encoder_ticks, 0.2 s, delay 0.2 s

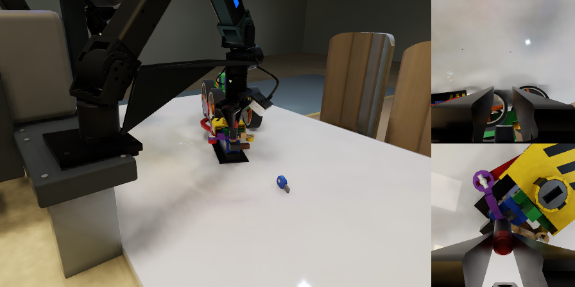R joints 18 132 84 -38 -2 89, 394 -113 105, 3 7 -100, 95 31 5, 20. L joints 10 64 29 -28 6 34, 248 278 224, 43 0 -90, 41 89 19, 23. Camera -146 -737 383, 56 74 -37, 79 -61 0
2258,3546,3002,1618,2030,3065,20,2165,2778,2382,1732,2114,2437,23

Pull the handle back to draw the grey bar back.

2238,3531,2974,1605,2060,3057,8,2165,2778,2382,1732,2114,2437,22
